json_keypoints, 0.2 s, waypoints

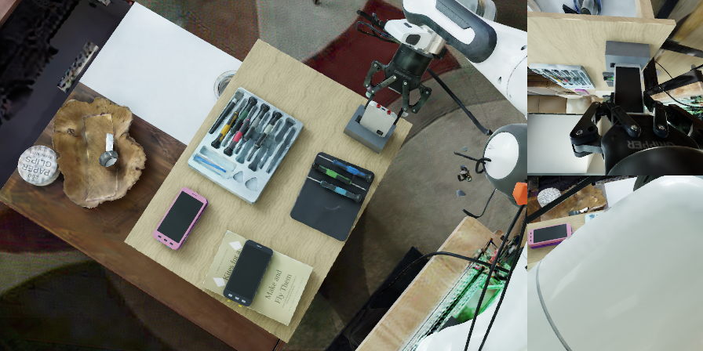R 445 -320 357, -17 75 -64, -98 -21 0, 67. Camera 331 192 1643, 16 -17 -97, -74 -68 0
{"arm": {"points": [464.4, -410.5, 433.1, 487.0, -310.8, 356.7, 402.0, -329.3, 356.9]}}

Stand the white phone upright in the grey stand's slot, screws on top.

{"arm": {"points": [468.5, -410.8, 415.4, 473.0, -316.0, 338.3, 427.6, -325.0, 338.5]}}
